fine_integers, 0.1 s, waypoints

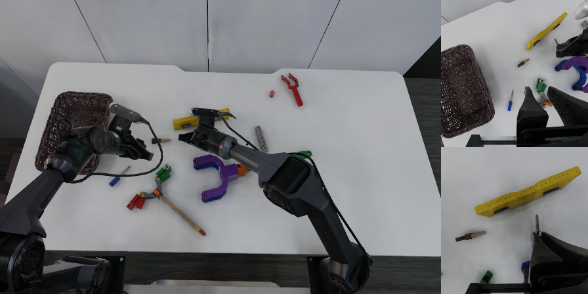R 402 37 47, 40 1 -92, -8 -100 -5, 11. L 326 230 172, 38 -18 -91, -42 -91 0, 37. Camera -9 15 903, 41 -3 -91, -1 -100 3
40205,3673,4676,-30433,1298,-6285,1106,32607,23036,17156,29062,-6455,6427,3684

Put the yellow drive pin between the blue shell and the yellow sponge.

40427,4042,4115,-30293,1137,-6438,0,32621,22944,17155,29081,-6648,6405,3634
